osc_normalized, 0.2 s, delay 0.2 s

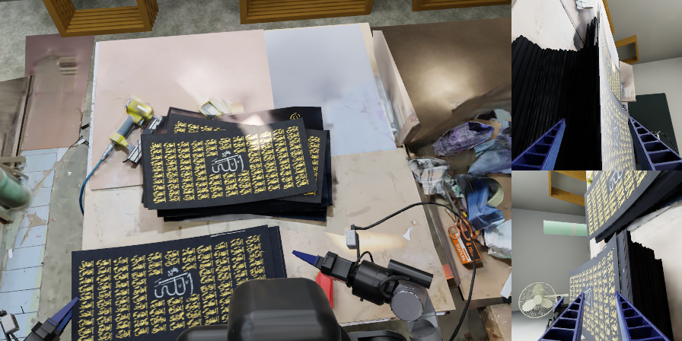R 266 -109 191, 51 80 -30, -1 -34 -94, 35. L 172 472 147, 83 -50 -24, 9 -31 95, 71. Camera 71 14 1201, 40 -2 -92, -4 -100 0

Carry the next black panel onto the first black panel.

[0.000, 0.000, 0.000, 0.000, 0.000, 0.000, 0.31, 0.001, 0.006, -0.001, 0.005, 0.000, 0.000, -0.36]
